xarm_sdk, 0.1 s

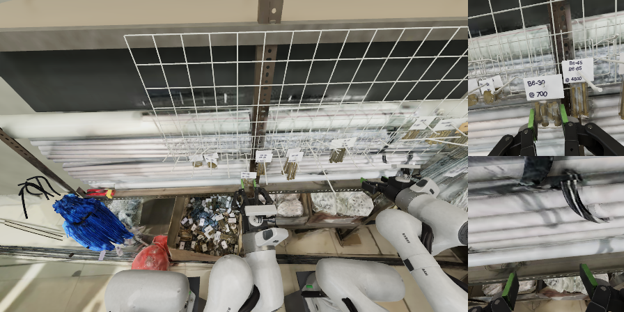R 348 -548 696, 84 -1 -54, 0 -100 3, 88. L 272 3 830, 99 7 12, 7 -100 0, 36. Camera -75 59 1370, 66 -2 -75, -4 -100 -1
right.set_servo_cartesian([347.9, -547.7, 695.6, 177.1, -57.3, 2.7])
right.set_gripper_position(850)
left.set_servo_cartesian([272.3, 3.0, 830.4, 0.1, -83.0, -176.2])
left.set_gripper_position(347)

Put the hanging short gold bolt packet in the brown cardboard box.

left.set_servo_cartesian([265.2, 3.4, 832.6, -1.4, -83.0, -174.6])
left.set_gripper_position(0)
